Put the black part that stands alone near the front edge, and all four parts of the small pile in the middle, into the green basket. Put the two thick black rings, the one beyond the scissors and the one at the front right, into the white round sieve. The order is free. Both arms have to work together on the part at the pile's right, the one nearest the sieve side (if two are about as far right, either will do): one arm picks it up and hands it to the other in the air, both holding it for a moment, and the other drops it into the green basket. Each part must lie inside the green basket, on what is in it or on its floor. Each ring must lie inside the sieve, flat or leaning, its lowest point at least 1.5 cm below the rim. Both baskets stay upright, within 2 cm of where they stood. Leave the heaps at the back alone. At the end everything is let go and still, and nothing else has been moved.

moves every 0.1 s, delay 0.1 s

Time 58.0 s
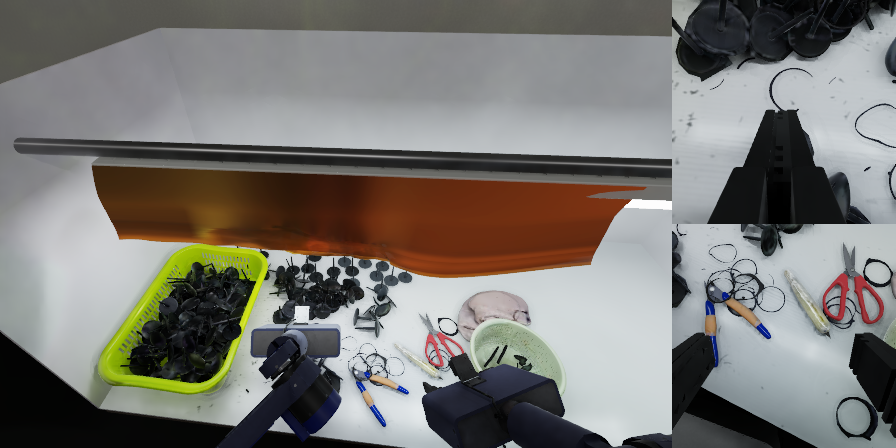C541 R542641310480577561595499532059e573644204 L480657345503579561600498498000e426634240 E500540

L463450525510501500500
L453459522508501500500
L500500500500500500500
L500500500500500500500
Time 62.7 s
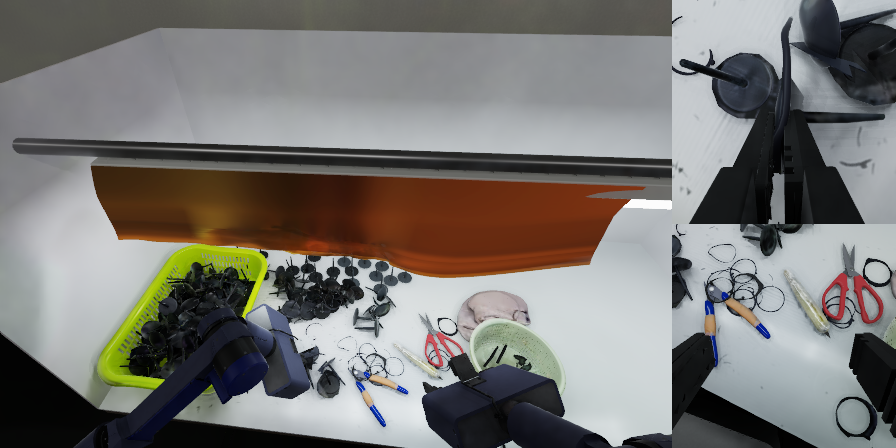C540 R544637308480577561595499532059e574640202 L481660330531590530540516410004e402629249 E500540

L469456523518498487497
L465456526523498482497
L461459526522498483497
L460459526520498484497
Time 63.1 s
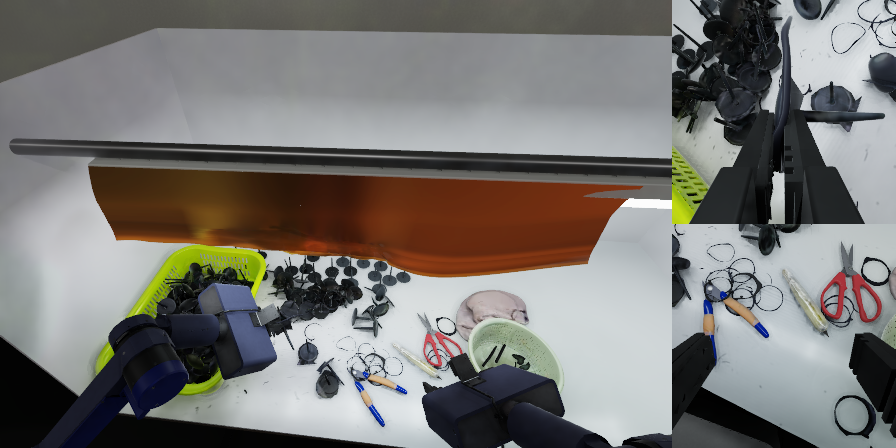C540 R543637308480577561595499532059e574640202 L468641341547570553547531417004e388632241 E500540

L458460526521498483497
L456463525523498482497
L451473521512498491497
L447480518500497500497
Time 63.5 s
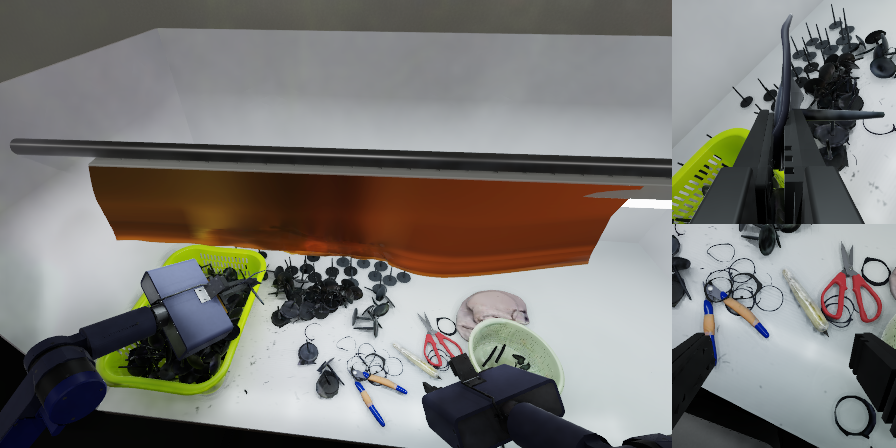C540 R543637308480577561595499532059e574640202 L450625352558539571557542430004e374634231 E500540

L445491513488498511497
L444506506479498519497
L452512503477498521497e482466548
L462516500478499520497
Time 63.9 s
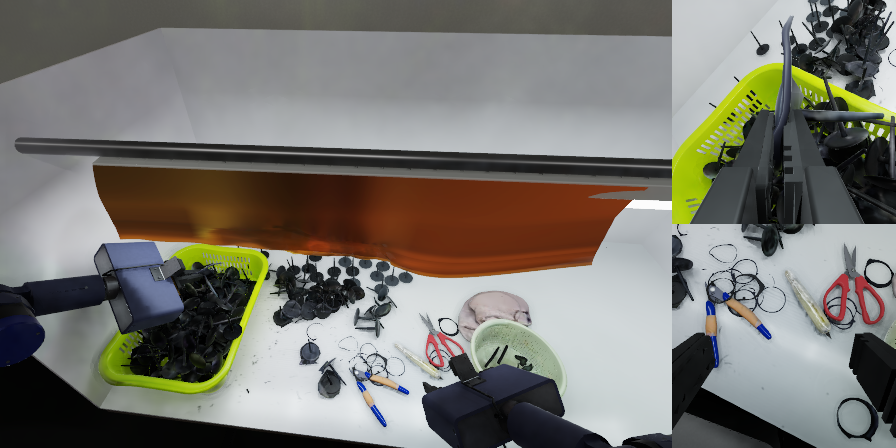C541 R542641310480577561595499532059e573644204 L426629357547562562553537424004e360628243 E500540

L475521500483500514497
L482525502488499510497
L492527501491500507497
L500523501493500505497
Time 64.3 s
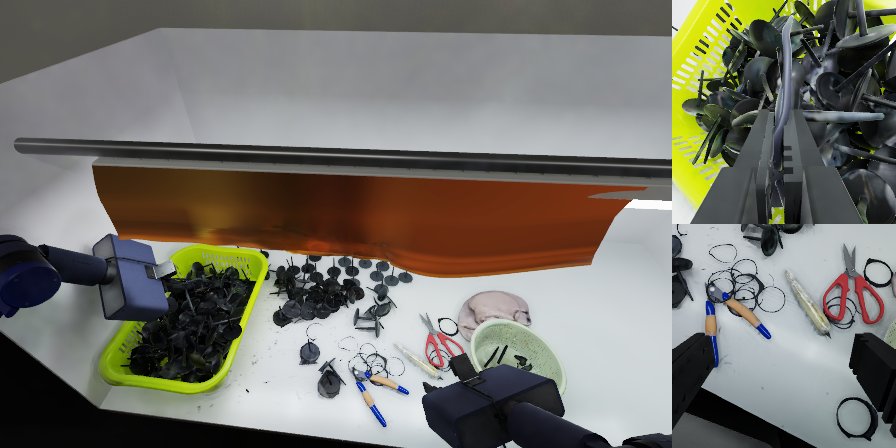C541 R542641310480577561595499532059e573644204 L416639357532583545547527416004e359620255 E500540

L502513500496500503497
L501503500
hold
hold
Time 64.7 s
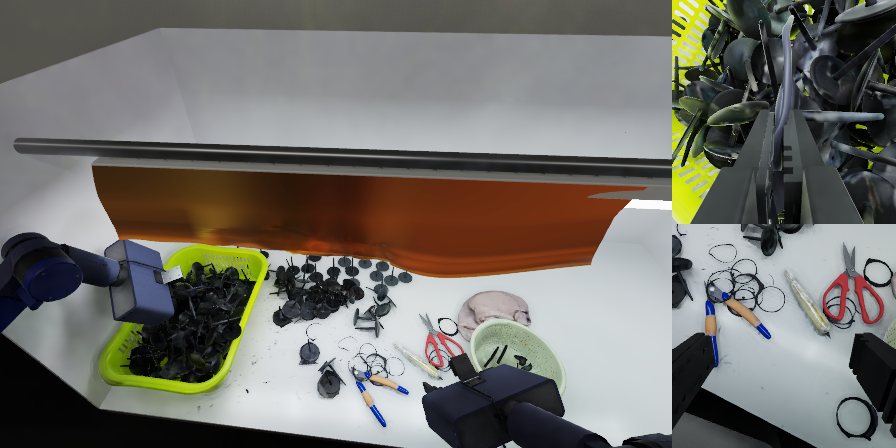C541 R542641310480577561595499532059e573644204 L417643357529586541546525415003e360619257 E500540

hold
L500499500500500500525
L500499500500500500525
L501488498503496496516
L502476495506493492500
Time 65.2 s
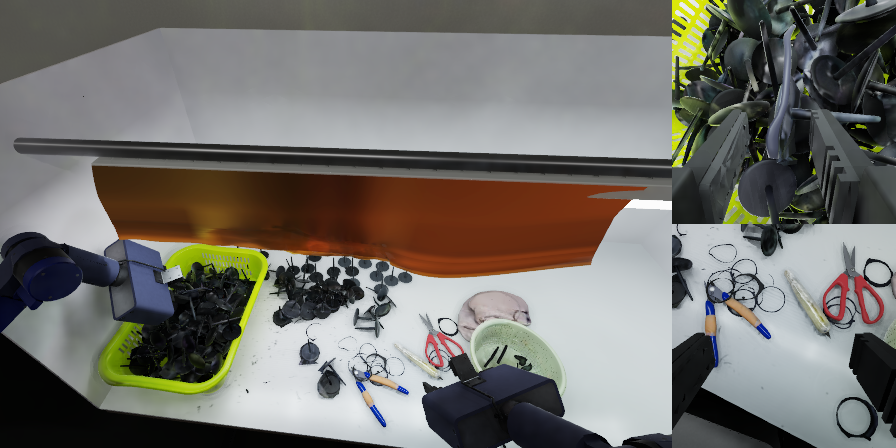C541 R542641310480577561595499532059e573644204 L417642357530586542547525415027e361620257 E500540

L520474493507486488500
L536477493506480486500
L554484492504478485500
L563490494503477485500
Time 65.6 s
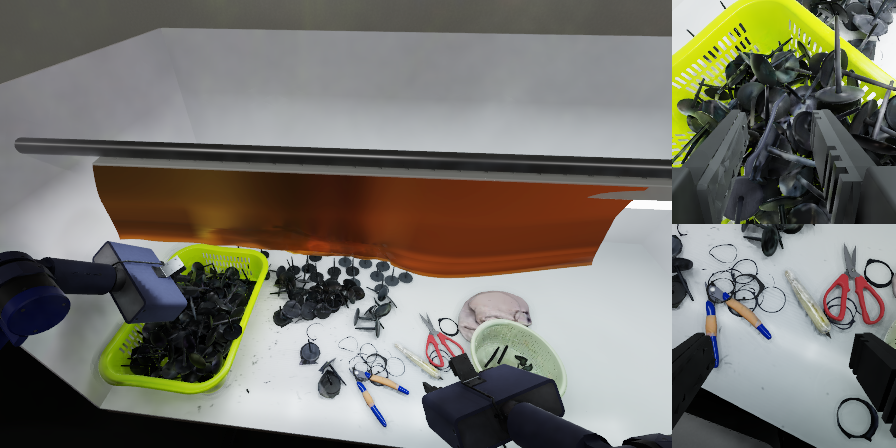C541 R542641310480577561595499532059e573644204 L427632355532576557571521433027e367626251 E500540

L567499492502477485500
L566507489502476484500
L561520483493481492500
L557531479484488499500
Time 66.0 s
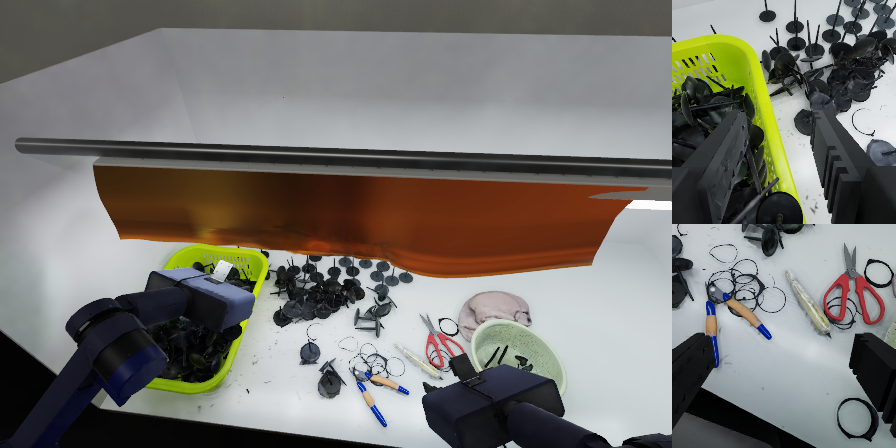C541 R542641310480577561595499532059e573644204 L453634351525570567593503462027e390634248 E500540

L549537478481490501500
L543543476480490501500
L535541479482492501500e544493499
L530535483485493501500e538492500
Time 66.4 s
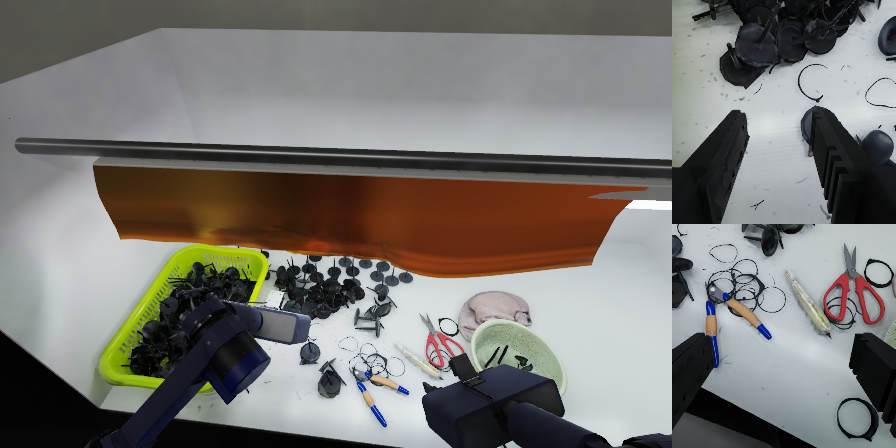C541 R542641310480577561595499532059e573644204 L473651341515586549597496477027e412633249 E500540

L523527490491496501500
L517521496496500501500
L509511499
L503502500
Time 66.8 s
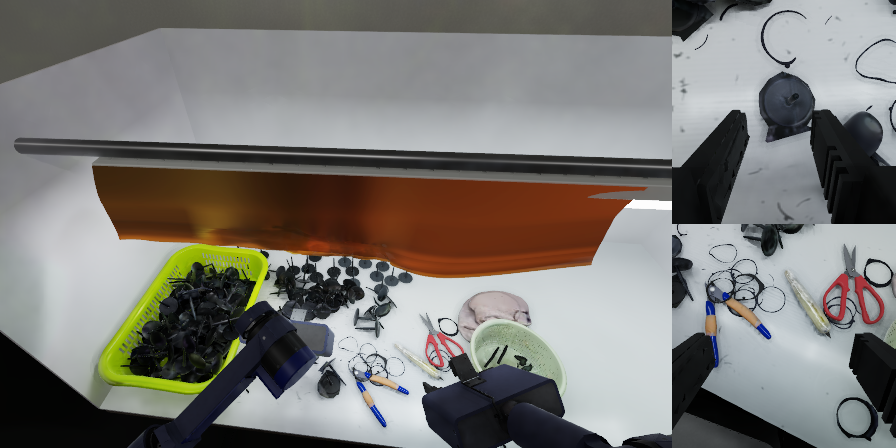C541 R542641310480577561595499532059e573644204 L481662338511591539598495483027e421631249 E500540

hold
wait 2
L502508503
L504515507
L504517508
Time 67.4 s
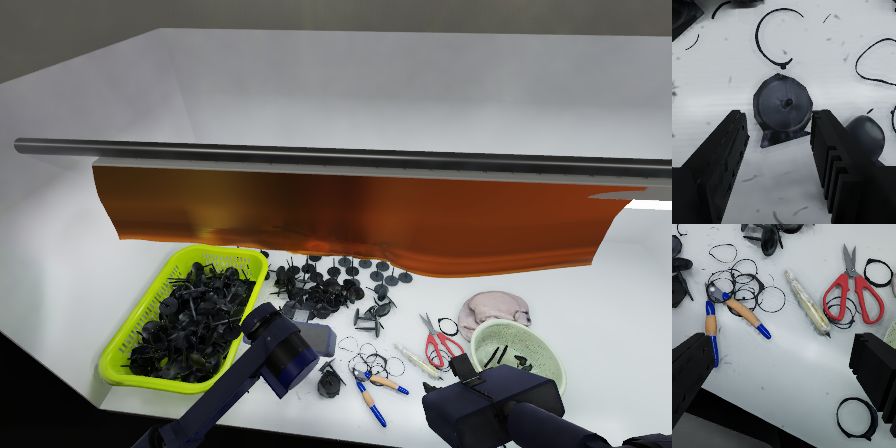C541 R542641310480577561595499532059e573644204 L482664339511591539598495483027e422631249 E500540

L504517508
L503515506
L502512505
L501506503500499500473
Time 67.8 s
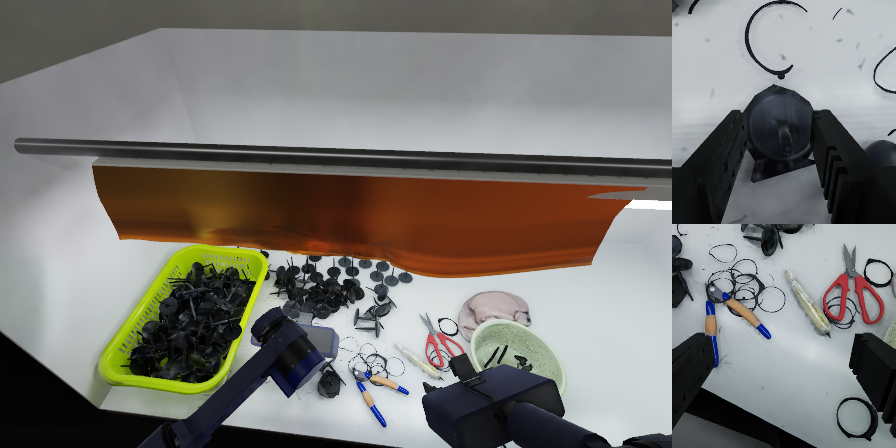C541 R542641310480577561595499532059e573644204 L483671342511591539598495483027e422630249 E500540

L501501501500499500473
L501500500501500500485
hold
hold
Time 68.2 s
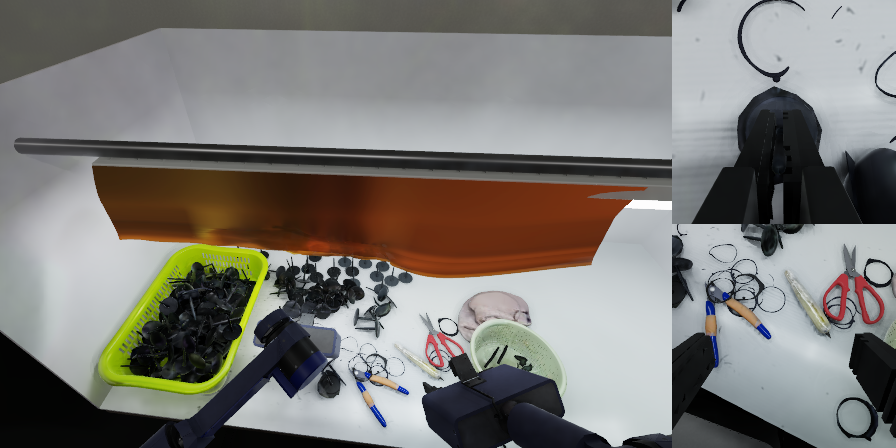C541 R542641310480577561595499532059e573644204 L484672342511591539598495483003e422630249 E500540

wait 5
L498487499501498500498
L495474498502497501498
L482463489503495501498
L470455481504494501498
